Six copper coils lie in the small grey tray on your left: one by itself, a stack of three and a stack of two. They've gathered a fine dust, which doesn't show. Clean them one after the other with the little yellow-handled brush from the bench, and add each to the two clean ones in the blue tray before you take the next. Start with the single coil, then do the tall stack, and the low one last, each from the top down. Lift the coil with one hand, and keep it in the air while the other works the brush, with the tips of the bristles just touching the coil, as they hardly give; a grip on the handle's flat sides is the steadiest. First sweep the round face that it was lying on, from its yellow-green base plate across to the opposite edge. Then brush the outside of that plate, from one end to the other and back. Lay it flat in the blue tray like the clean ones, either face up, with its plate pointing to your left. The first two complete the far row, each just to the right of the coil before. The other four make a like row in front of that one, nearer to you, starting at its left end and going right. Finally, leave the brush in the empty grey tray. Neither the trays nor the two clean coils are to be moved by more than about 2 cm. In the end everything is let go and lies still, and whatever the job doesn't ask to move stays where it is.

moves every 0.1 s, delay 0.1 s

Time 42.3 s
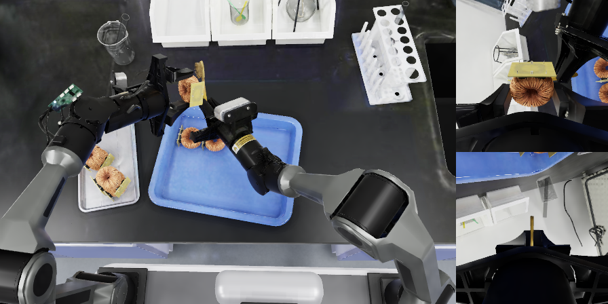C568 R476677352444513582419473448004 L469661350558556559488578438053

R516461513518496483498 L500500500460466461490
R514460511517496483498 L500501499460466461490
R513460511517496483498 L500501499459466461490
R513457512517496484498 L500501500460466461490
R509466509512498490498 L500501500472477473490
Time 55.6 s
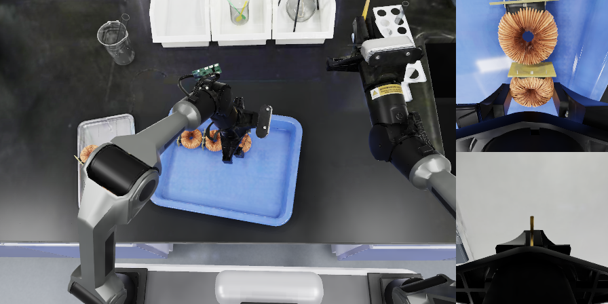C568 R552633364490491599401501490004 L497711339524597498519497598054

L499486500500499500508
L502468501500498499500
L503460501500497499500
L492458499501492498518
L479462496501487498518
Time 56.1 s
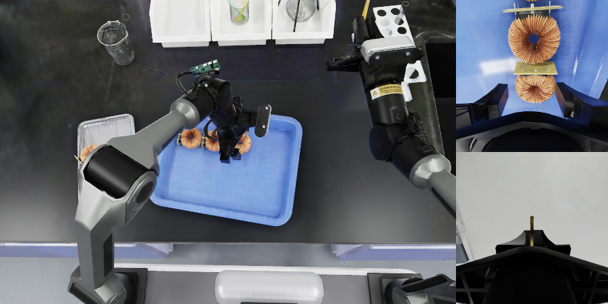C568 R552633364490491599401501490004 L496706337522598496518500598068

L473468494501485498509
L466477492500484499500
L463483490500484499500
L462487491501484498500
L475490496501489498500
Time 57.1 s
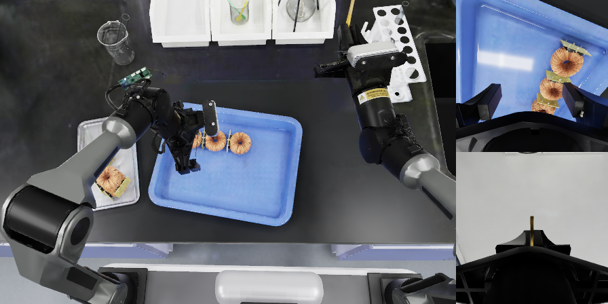C568 R544638364484494599401498484004 L468693329522598504485500599081

R471518494496494509498 L471493496501487499500
R465521492495493510498 L465492494501486499500
R474516493497495508498 L473495497501488499500
R474516492496495508498 L473495497501488499500
R472517490496494509498 L469495496501487499500
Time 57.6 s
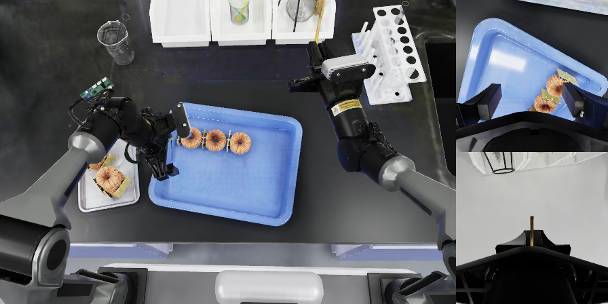C568 R532646362475499597404488475004 L455690325521597508470498595081

R467520488495493510498 L464494494501486499500
R475515490496495508498 L473496497500489499500
R475515489496495507498 L473496496499490499500
R473516487496495507498 L469496493499489500500
R468519484495494509498 L463495491499487500500
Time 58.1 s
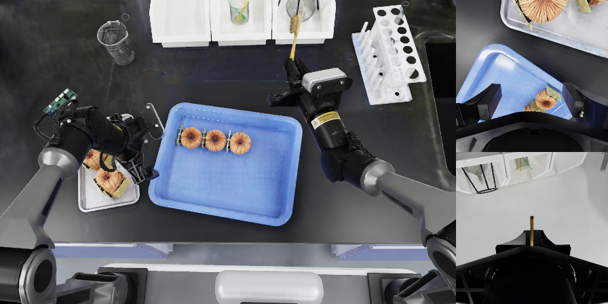C568 R520654358467503594407478469004 L442687323519597514455496589081

R476514487496495507498 L473497493499490499500
R476514485496495507498 L474499493498491499500
R475515483495495507498 L471499493498491499500
R470518480494494508498 L467499491498490499500
R477514484496495506498 L475500494498492499500
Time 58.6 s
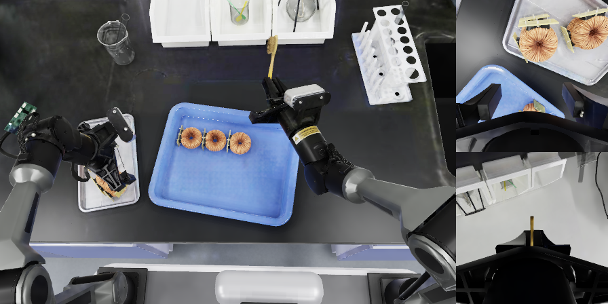C568 R509662352460508591412469464004 L428685319516597518442495581081

R478514483496495506498 L481504496498495499500
R477515480495495506498 L484508497498496498500
R473518476494494507498 L483511496498497498500
R480513481495496506498 L487509498498498498500
R481513480495496506498 L494514501498499498500
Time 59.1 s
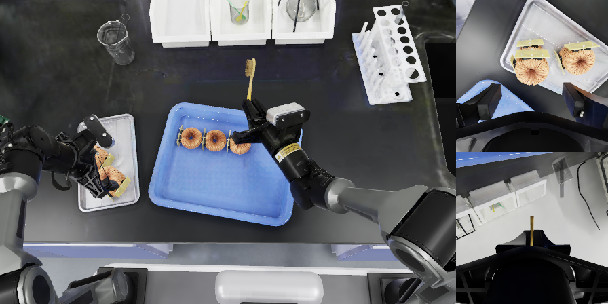C568 R498671344451512587418460459004 L419686315515597518437496578081

R480514478495496506498 L498519504499499498500
R478516476495495506498 L500523505499498498500
R482513479496496505498 L500522506499498497500
R482505487498498504498 L500519507499498497500
R483498494499500503498 L500517508499498497500
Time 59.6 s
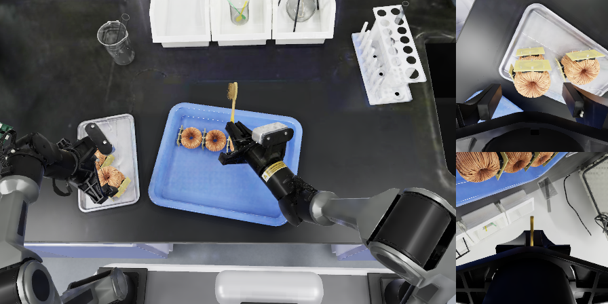C568 R490678335445516582422454457004 L417691314515597517438495578081

R483494499500501503498 L501515508499498497500
R483492500 L501514507498498498500
R486493500 L501512506498498498500
R488494499 L501511506498498498500
R488494499 L501511505498497498500
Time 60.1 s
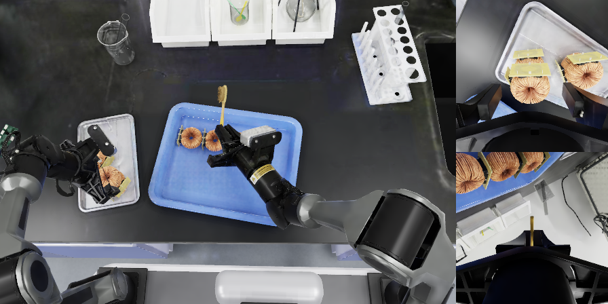C568 R484679335445516582423452458004 L417694315515597517438495578081

R488494499 L501511505499497497500
R488493499 L501511505499498497500
R490493498 L501510505498498498500
R494493498 L501509505498498498500
R496493498 L501507505498498498500
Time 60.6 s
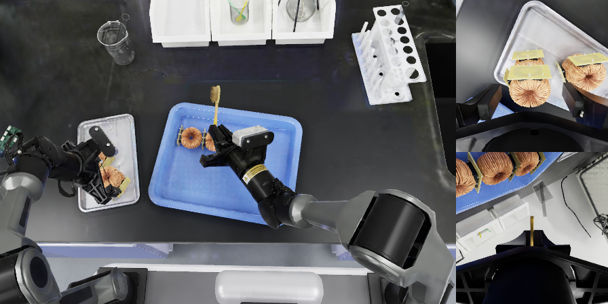C568 R481679335446516582423452458004 L417696315515597518438495578081

R497492498 L501507504498498498500
R497492499 L501507504498498498500
R497492499 L501507504498498498500
R497493499 L501504504499498498500
R498494499 L501501504
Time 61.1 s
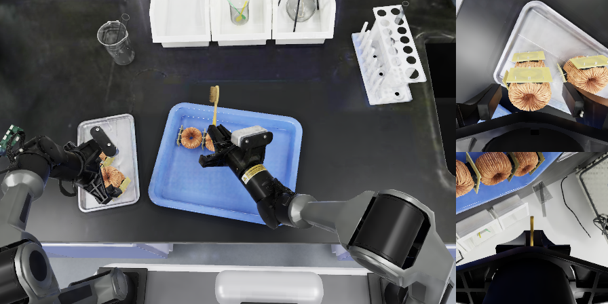C568 R480679335445516582423452458004 L417698315516597516437498578081

R499494499 L500499504
R500495499 L500498503
R500497500 L499498502
L500499501
hold
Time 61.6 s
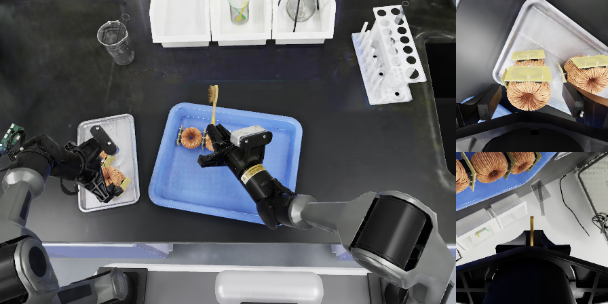C568 R480678335445515582423452458004 L417698316517597516436498577081

hold
L500500501500500500460
L500500500500500500460
L500500500500500500460
L500500500500500500460
L500500500500500500460
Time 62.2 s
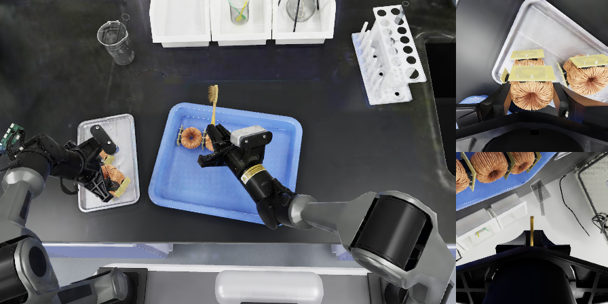C568 R480678335445515582423452458004 L417698316517597516436498577053

L500500500500500500460
L504486500500497498490
L508472501499495496490
L516468506498489491490
L523470508497485488490
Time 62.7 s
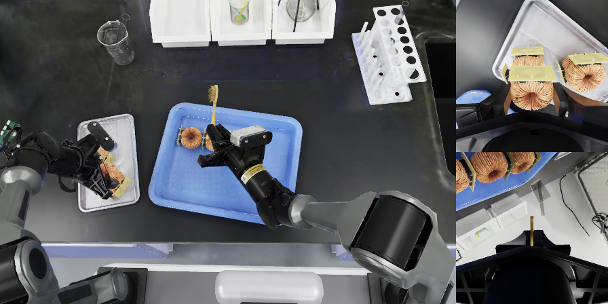C568 R480678335445515582423452458004 L418695317518597516433500574053

L528476510496483485490
L529478512496482484490
L529480513496482484490
L529481513495482484490
L530481513495482483490
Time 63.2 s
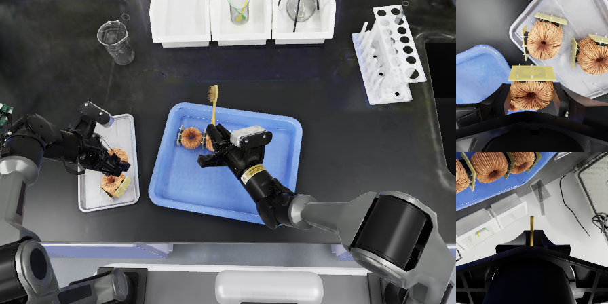C568 R480678335445515582423452458004 L426686323530593518418516554053

L530481513495482483490
L531480513496482482490
L531480514496482482490
L532479514496482482490
L532478515496482482490
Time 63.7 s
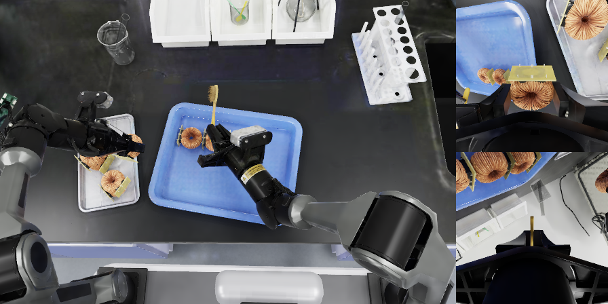C568 R480678335445515582423452458004 L435682329543587523411536529053

L531477516497482482490
L530476517497482482490
L530475518498481483490
L530474519498481482490
L530474519499481482490
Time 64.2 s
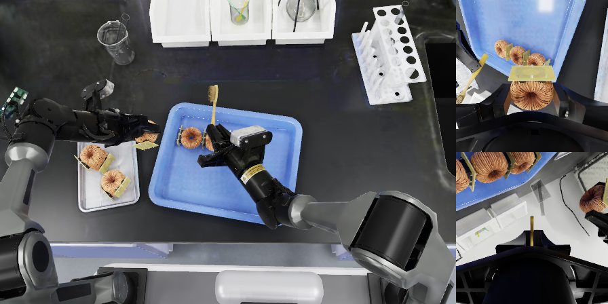C568 R480678335445515582423452458004 L445677334553580529416555502053

L529473520499481482490
L529472519499480482490
L529472519499480482490
L529471518499480482490
L529471517499480482490
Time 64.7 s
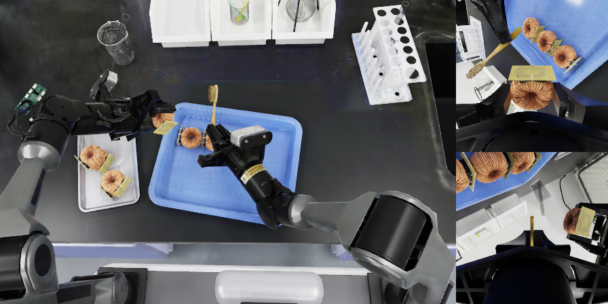C568 R480678335445515582423452458004 L455672341558571540431569477053

L520476511500486486490
L518476509501487487490
L517475509502488488490
L518474509502488488490
L513475506502492490490
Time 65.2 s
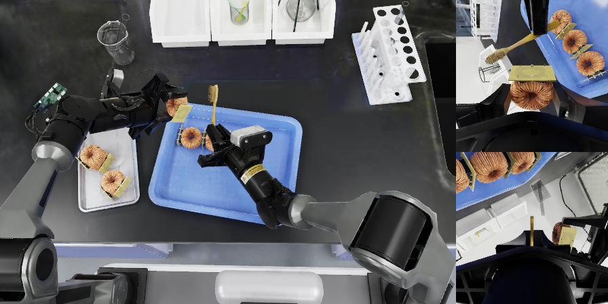C568 R480678335445515582423452458004 L462669346558565549448576461053

L511476505503493491490
L511476504503493492490
L511476505504493493490
L511476504503493493490
L510476504504493493490
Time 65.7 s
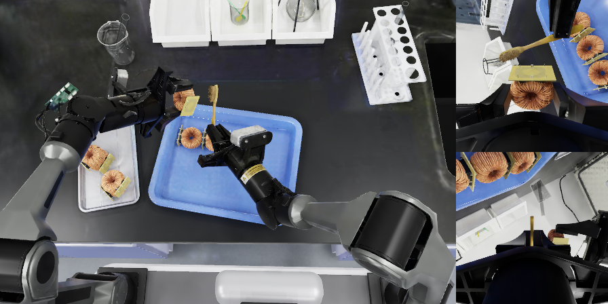C568 R480678335445515582423452458004 L466667348558562553458578454053

L509475504504494492490
L508475504504495493490
L505477502504497495490
L504479501505498496490
L503479501506499497490
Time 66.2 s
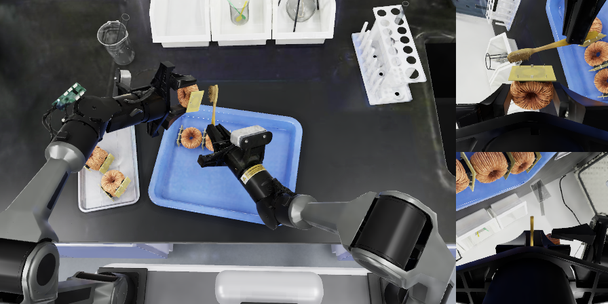C568 R480678335445515582423452458004 L468666350557560555465579450053

L503479501506499498490
L503479500506500498490
L503480500505500498490
L502483500505500498490
L502487500504500498490
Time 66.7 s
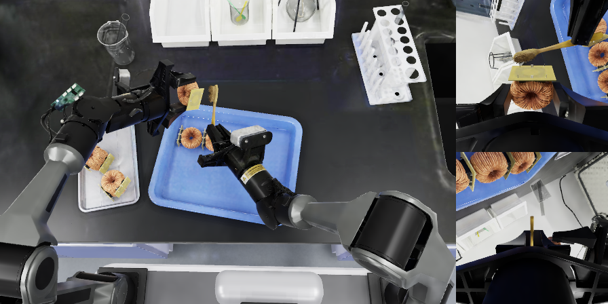C568 R480678335445515582423452458004 L468664350558558557467581451053

L501491501
L500496501
hold
hold
R492495496
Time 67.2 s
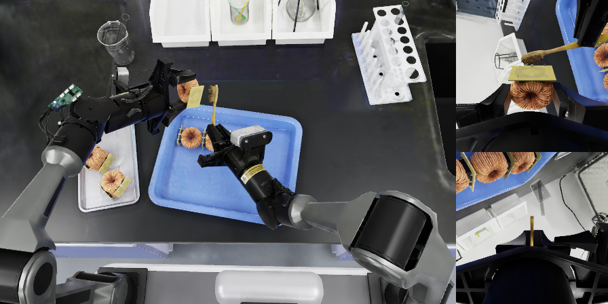C568 R480678335445515582423452458004 L469661350558556559468582454053

R484491493
R483490491
R485493490
R490497492
R494498495
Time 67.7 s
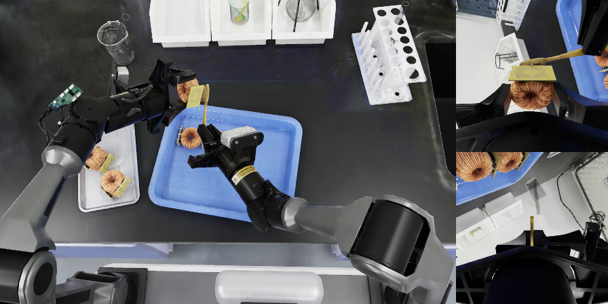C568 R475675333445514583423451458004 L469661350558556559468583454053

R494500499
R492500502
R489502506
R487503510
R485504512
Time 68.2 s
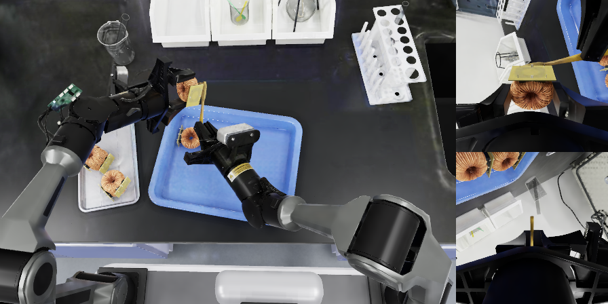C568 R473674335446514583424450459004 L469661350558556559468583454053

R485506513501498498498
R485506513501498498498
R486505513501498497498
R487504511501498497498
R489503510
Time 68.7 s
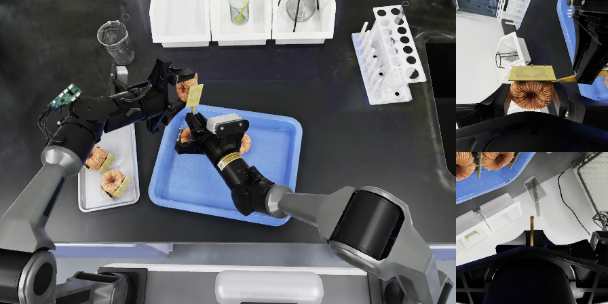C568 R468676342446514583424450459004 L469661350558556559468583454053

R491502506
R493501504
R499504505
R505506506
R517501512505498493498
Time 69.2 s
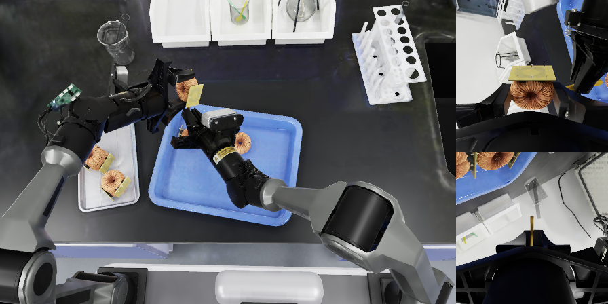C568 R466678345446514583423452458004 L469661350558556559468583454053

R527494517510497488498
R530487518514496484498 L501500500486489488490
R529478516517495483498 L501500500473478475490
R523472512518495483498 L500500500464469465490
R518470509518495482498 L500501501461467463490
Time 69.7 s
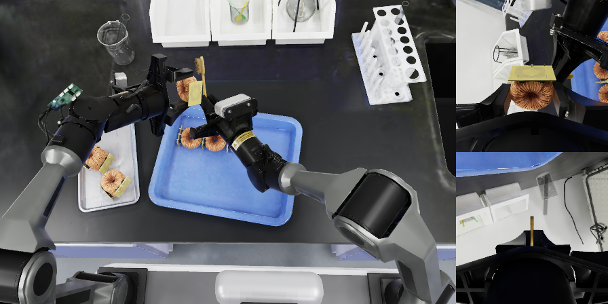C568 R476675353444512582419472449004 L469661350558556559489577437053

R514469507518496482498 L499501501460466462490
R513469506517496482498 L499500501460466461490
R512469506516496482498 L499500502460466462490
R512468506516497482498 L498501502460466462490
R508476504511498488498 L498501502472476474490
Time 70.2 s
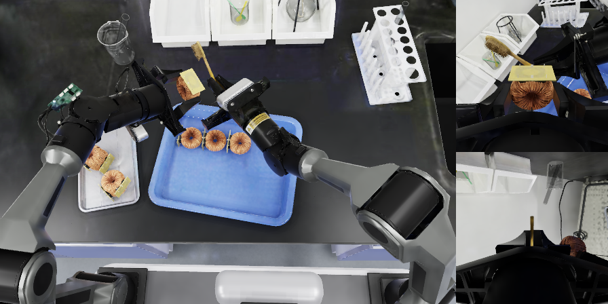C568 R481664357440507579421506439004 L470661348560557557555523420053

R507476504510498490498 L498501502485487486490
R507477504509499491498 L499502502494495495490
R508476505510499491498 L498502502498498499490
R506481504507500494498 L498502502
R505483503506500495498 L498502502
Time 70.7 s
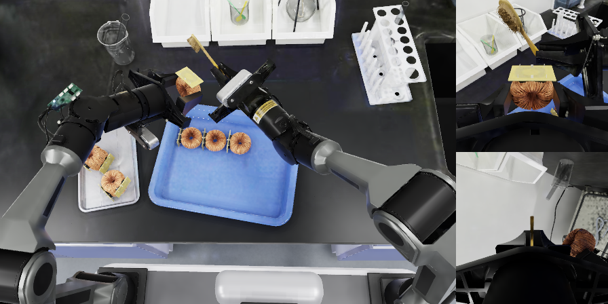C568 R484657359437506577426527438004 L471661348560556557569500427053

R505484503505500496498 L498501502
R506484503505500496498 L499501501
R506484503505500497498
R505484502505500497498
R505484503504500497498
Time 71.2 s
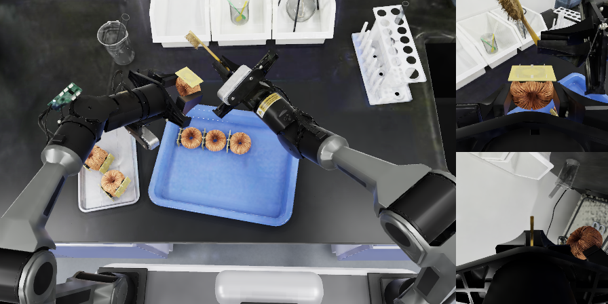C568 R485653360436506576430538439004 L471661348560557556569498428053

R505485503504500498498
R504488502517500482498
R503490501530501466498
R503492500540501454498
R503492501544501450498
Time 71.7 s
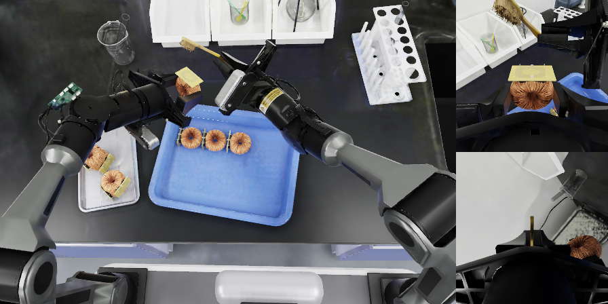C568 R486652360434506575447568449004 L471661348560557556569498428053

R502492500530501467498
R502493500515501484498
R502493500504501497498
R502493500
R502492501499502503498
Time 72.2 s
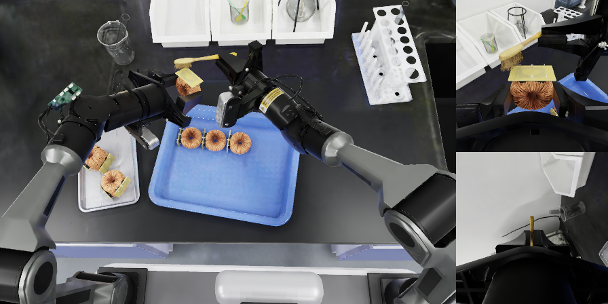C568 R486652360434506575481595475004 L471661348560557556569498428053

R502492501499502503498
R502494500499502503498
R501496500
hold
hold
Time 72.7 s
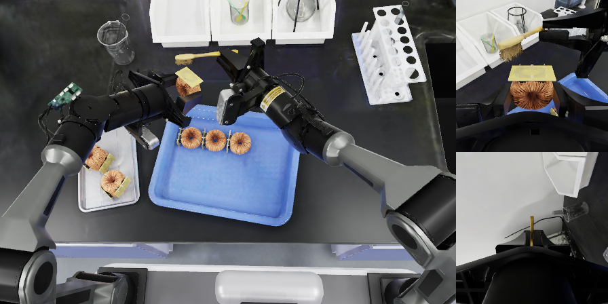C568 R486650361435505576479594475004 L471661348560557556569498428053

R498500499
R499500499
hold
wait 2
R496507500
R493513499
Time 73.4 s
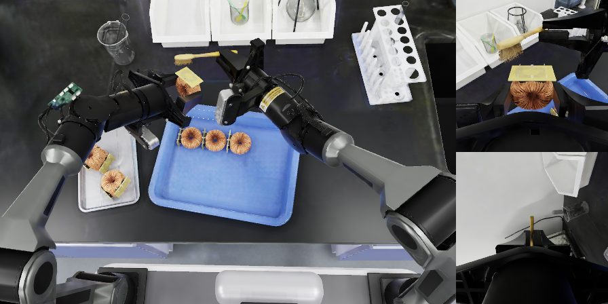C568 R486650361435505576478594475004 L471661348560557556569498428053

R492518499
R493521499
R496519498
R499516498
R504513494
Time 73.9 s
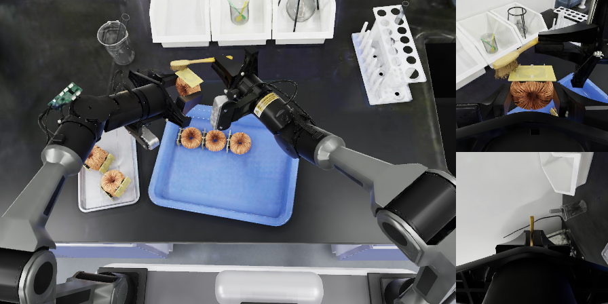C568 R483654360435505576478594475004 L471661348560557556569498428053

R508511491
R513509486
R517507483
R519507483
R520506483
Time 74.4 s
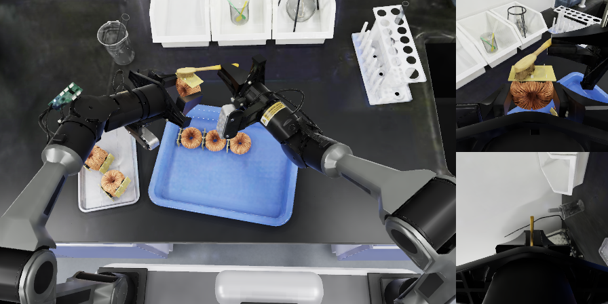C568 R487654355435504576477594476004 L471661348560557556569498428053

R517508487
R513509489
R506511496
R500513500
R493512507
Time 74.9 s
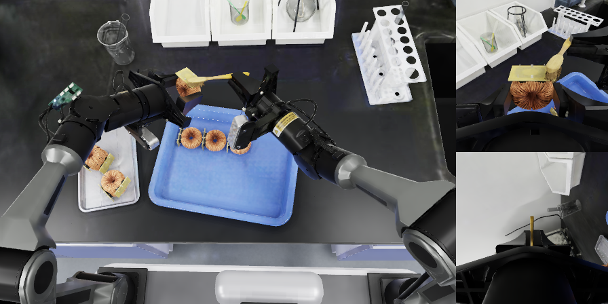C568 R492654350436504576477594476004 L471661348560557556569498428053

R488512513
R483512517
R481512519
R483511518
R484511516498500497498
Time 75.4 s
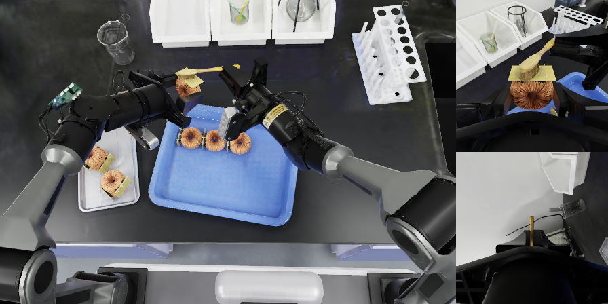C568 R487655355435502576476594477004 L471661348560557556569498428053

R489511511498500497498
R492510507
R500494508
R506478510
R507481509
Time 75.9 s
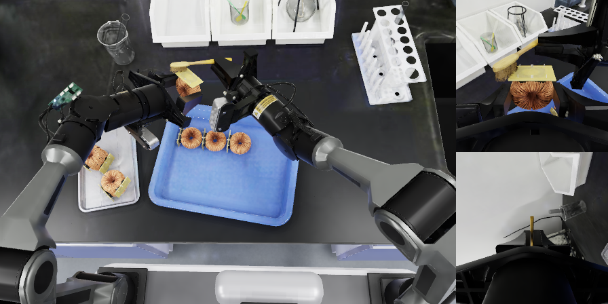C568 R483654360436505576478594475004 L471661348560557556569498428053

R506486506
R504495503
R503501502
R503501502
R503501502
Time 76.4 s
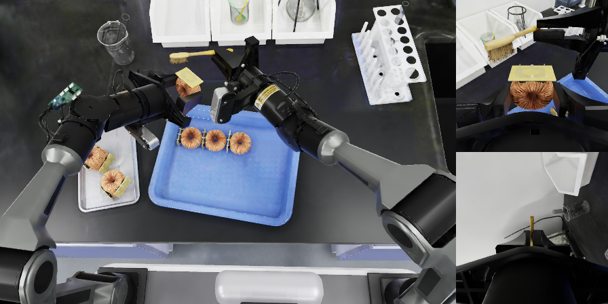C568 R484650361435506576479594475004 L471661348560557556569498428053

R503500502
R502500501
hold
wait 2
R513492499 L500500500510509510490
R525483499 L500500500520518520490
